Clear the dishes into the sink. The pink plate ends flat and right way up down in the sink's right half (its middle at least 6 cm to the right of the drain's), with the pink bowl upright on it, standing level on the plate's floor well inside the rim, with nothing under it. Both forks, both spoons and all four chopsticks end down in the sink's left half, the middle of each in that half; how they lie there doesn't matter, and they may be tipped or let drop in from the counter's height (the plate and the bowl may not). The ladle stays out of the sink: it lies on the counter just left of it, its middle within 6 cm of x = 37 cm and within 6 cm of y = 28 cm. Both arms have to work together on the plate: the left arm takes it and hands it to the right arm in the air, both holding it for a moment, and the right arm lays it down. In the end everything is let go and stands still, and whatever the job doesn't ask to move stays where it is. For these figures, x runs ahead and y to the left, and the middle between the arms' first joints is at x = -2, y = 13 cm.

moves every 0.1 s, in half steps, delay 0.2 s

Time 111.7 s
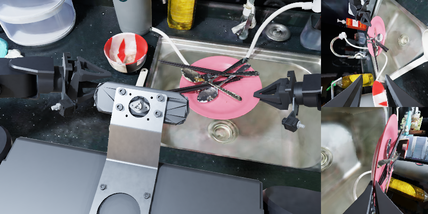C558 R559656355419551528451414516003e620614270 L466629346592533518473591470035e354583310

R504532522497492496497 L436494529503492504500
R506532523497494496497 L442492525502494502500
R508540523499490494497 L435492523
R503552528497490494497 L413492533503492504500
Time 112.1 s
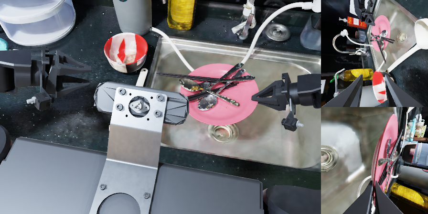C558 R560663358418554520447416512003e618618275 L455626348593533518473591470035e350578300

R499536518497494496497 L435496531503492504500
R501534518497496494497 L440494526503494504500
R503538518498494492497 L433492521
R498548521498492492497 L412490531503492504500
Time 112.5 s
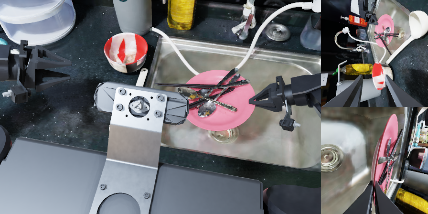C558 R560671360419557514444418510003e615621281 L444625351593533519473591469035e348575292

R494534513497494494497 L432496529503490504500
R496534513497498493497 L437496524503494504500
R498540513498498490497 L432492517
R494546513498498490497 L420490528503492504500
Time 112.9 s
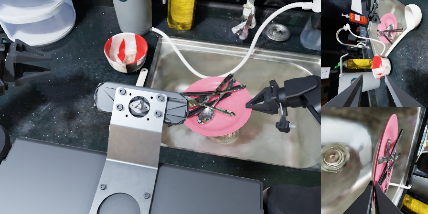C558 R560680362422561510439421508003e613624285 L433623354592533519473591469035e348572287

R488552510498498488497 L418492530503490504500
R488556510497498484497 L427492524
R485538509496498480497 L449496520503494504500
R481516508496500478497 L470498514503494504500
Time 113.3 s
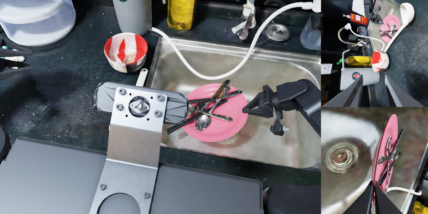C558 R559690363427568509432427508003e611625288 L420622357592533519474591469035e347571283

R473478509500500478497 L489500504
R458452506500496478497 L490500502
R454442503501494475497 L491498504
R456446502501494473497 L491500504
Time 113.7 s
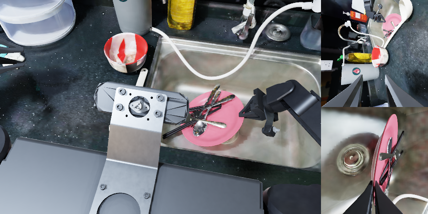C558 R557692363440580507421440515003e609624291 L418621358592534521473591469035e347571282

R457450498501496475497 L491498504
R453454499499496476497 L494500501
R453458497499498476497
R447456498500500478497
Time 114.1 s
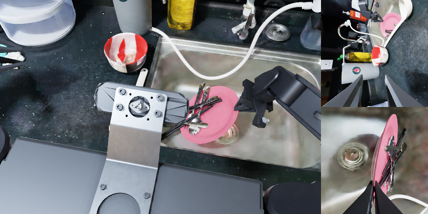C558 R553684363458590506411457518003e609620296 L417621358591534522473591469035e347571282

R451458491497508482497
R461458489495516485497
R467460488495522485497
R469460490497524484497
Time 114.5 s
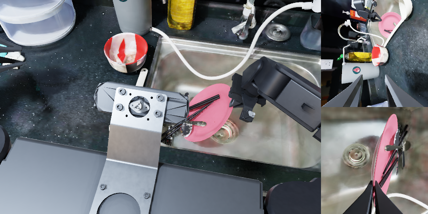C558 R548678362472596506409472530003e606617303 L417621358591534522473591470035e347571282

R468462492497524486497
R468464494498520488497
R473472497499512494497
R478476500499510496497
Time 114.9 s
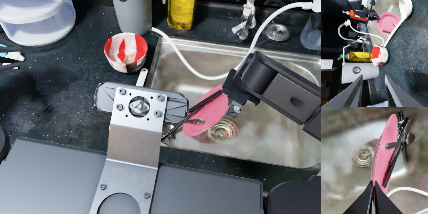C558 R545672360485599506415484550003e602616309 L417621358591534522473591470035e347571282

R484480499497514494497
R480478502499512494497
R489476508500514490497e498402541
R503472514499518484497e491410540
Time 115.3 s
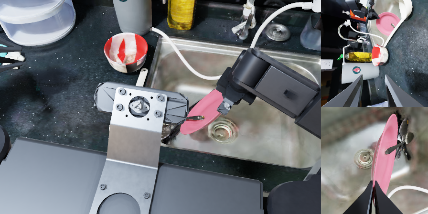C558 R540670358485599505418485556003e600612313 L417621358591534522473591470035e347571282

R512474520499522484497e486434533
R510486522500516488497
R510502510497508493497
R504506501e495490507
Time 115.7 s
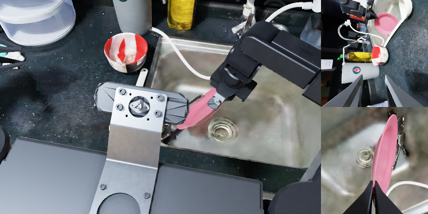C558 R540665359493600507424490565003e599601318 L417621358591534522473591470035e347571282

R500504498e497490507
R504502497
R504498501
R501498504
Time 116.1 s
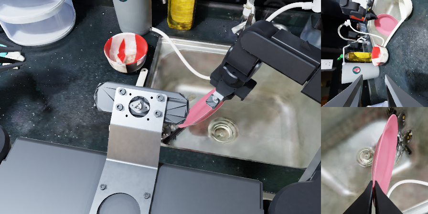C558 R540666359494600505425492565003e598600319 L417621358591534522473591470035e347571282

hold
hold
hold
hold
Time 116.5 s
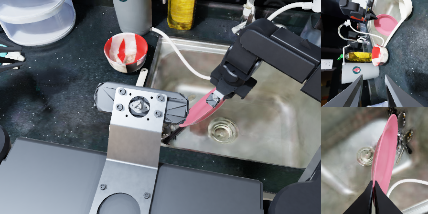C558 R540665360494600505425492565003e598599320 L417621358591534522473591470035e347571282

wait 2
R500500500502508502497
R500500500502516502497
R504504499503528504497
R514508499504536501497e515450493
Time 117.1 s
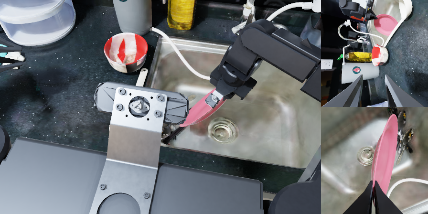C558 R539664360494600507427491568003e598598320 L417621358591534522473591470035e347571282

R528504499506538497497e519446490
R534496498505538495497
R517502491504536501497
R510504486504534501497
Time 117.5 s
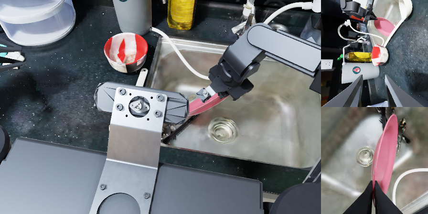C558 R540665362495599513450486585003e600592319 L417621358591534522473591470035e347571282

R510502486505536503497
R509504484505534503497
R508508480503534504497
R503512475501534504497
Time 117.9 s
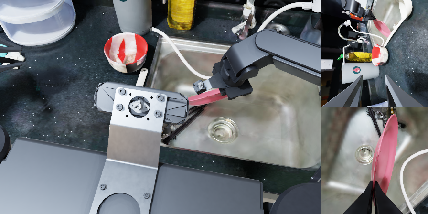C558 R541663363498598520474480595003e602592317 L417621358591534522473591470035e347571282

R503514475501534504497
R502510477503534506497
R504508481503536506497
R506510478503536504497
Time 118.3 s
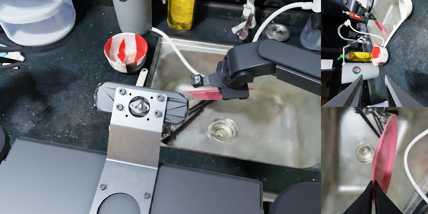C558 R542664363503597524501476597003e604594314 L417621358591534522473591470035e347571282

R506514480504534499497
R504516479506534499497
R504516481506534497497e498508500
R504516481506532497497e495502507
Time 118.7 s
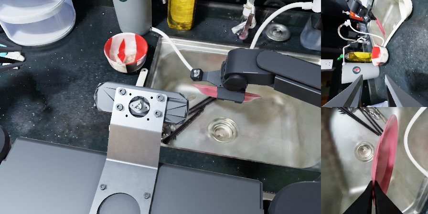C558 R544665363511596527528471592003e605598313 L417621358591534522473591470035e347571282

R507512484505530493497
R500506492507530495497
R492512489507530497497
R490520481506530499497e478506523
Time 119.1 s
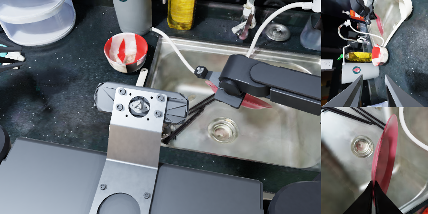C558 R548667363524593528551464578003e603599314 L417621358591534522473591470035e347571282

R493518483506530499497e477494527
R499510486505530493497
R497506494507532497497
R497512493507530497497
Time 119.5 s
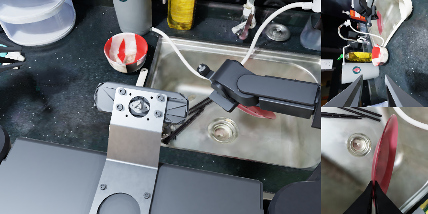C558 R549670361534591525568458560003e599601319 L417621358591534522473591470035e347571282

R504526489505532493497e457480543
R511528494502532489497e452478546
R519534504504532487497
R525548503504534487497
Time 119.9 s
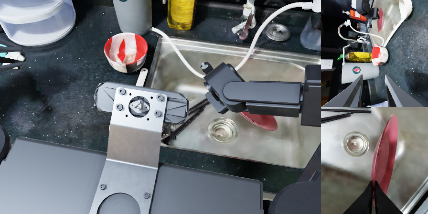C558 R549673360542588520579453540003e592600325 L417621358591534522473591470035e347571282

R528560499501536485497
R527570493497536486497e448532526
R524576489497534486497
R527574491499534486497
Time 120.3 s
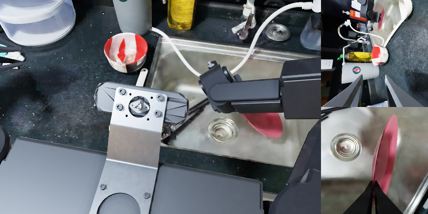C558 R554681362553584511582446517003e583602331 L417621358591534522473591470035e347571282

R524578489498528490497
R520580488498522492497e460550506
R510578486497514494497e462546503
R501568494499504494497
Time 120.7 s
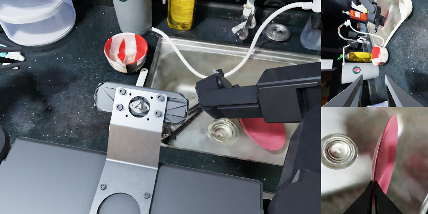C558 R558694362559581500581441500003e575610333 L417621358591534522473591470035e347571282

R494564491498502498508
R491560485
R486550490
R483550487e471534497
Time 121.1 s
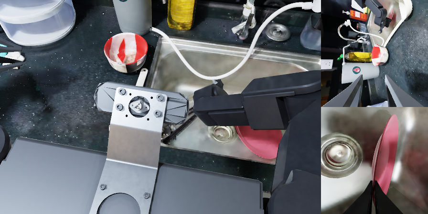C558 R557704362562579500579438499004e569617334 L417621358591534522473591470035e347571282

R482554481496502501514e471536495
R484552479
R487554476
R492546481496502501492
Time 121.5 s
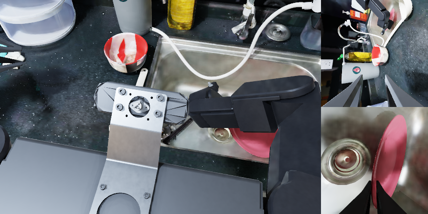C558 R554711363562579501579438498016e564622334 L417621358591534522473591470035e347571282

R495532487496502501491
R495530485
R495530483
R492532479
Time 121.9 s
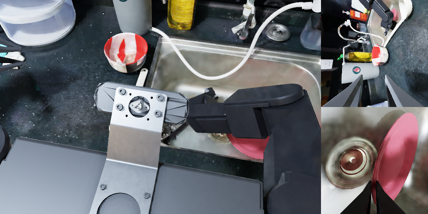C558 R553715364562578501578438499007e561626332 L417621358591534522473591470035e347571282

R492532479
R492530479
R492530479
R494528479
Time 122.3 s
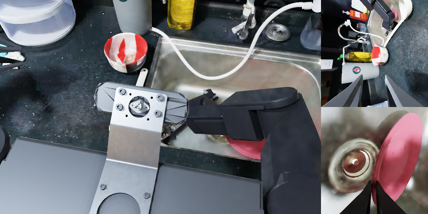C558 R552718364562578501578438498008e560628332 L417621358591534522473591470035e347571282

R494524479496502503518
R494518479496502503518
R496516478494502501511
R496516480
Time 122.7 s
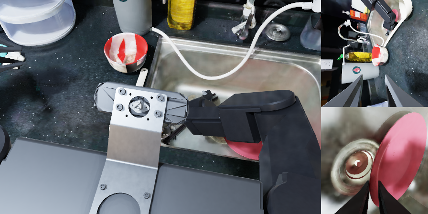C558 R552719364562578501578438498024e559630331 L417621358591534522473591470035e347571282

R496516480
R497514482
R498508488
R499502496
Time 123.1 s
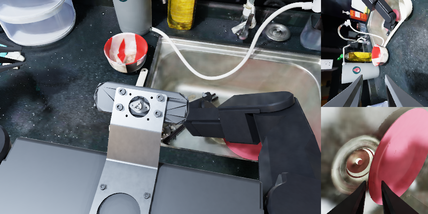C558 R551721361562579499579438499025e558631331 L417621358591534522473591470035e347571282

hold
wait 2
R490482500500498502500
R480464502500494502500
R469436510499484506500
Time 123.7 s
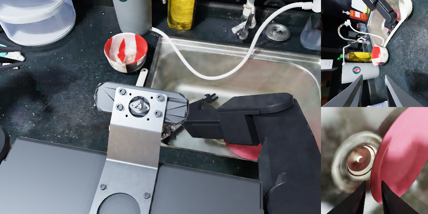C558 R551721360562579497579438499025e559629332 L417621358591534522473591470035e347571282

R474412521502476508500
R478394525502468510505
R491392516500464510505
R492392514500460512506
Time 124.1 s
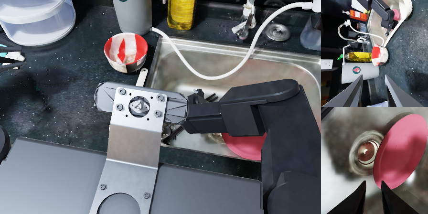C558 R543708362557582504582443510026e562620335 L417621358591534522473591470035e347571282

R488392512499458515500
R482394512499460515505
R476394515501462514500
R460396516501460514505
